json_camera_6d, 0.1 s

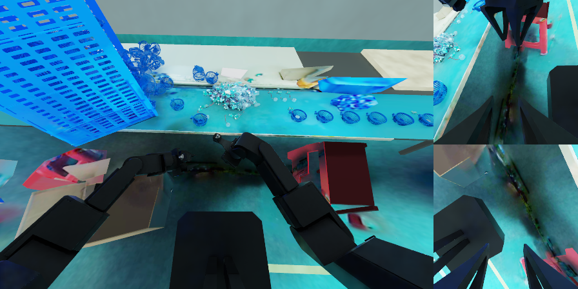R 52 59 608, -26 34 90, 53 -73 43, 46. L -93 68 584, 75 -1 66, 19 96 -20, 34. Base. Camera 632, 0 -50 -87
{"right": {"position": [0.052, 0.059, 0.608], "rotation": [-0.806, -0.592, -0.005, 0.532, -0.729, 0.431], "gripper": 0.046}, "left": {"position": [-0.093, 0.068, 0.584], "rotation": [0.635, -0.274, -0.722, 0.190, 0.962, -0.198], "gripper": 0.034}, "base": [0.000, 0.000, 0.000]}

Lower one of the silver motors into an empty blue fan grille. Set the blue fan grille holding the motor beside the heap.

{"right": {"position": [0.052, 0.059, 0.608], "rotation": [-0.806, -0.592, -0.005, 0.532, -0.728, 0.432], "gripper": 0.046}, "left": {"position": [-0.093, 0.068, 0.584], "rotation": [0.634, -0.275, -0.722, 0.191, 0.961, -0.199], "gripper": 0.034}, "base": [0.010, 0.000, 0.000]}
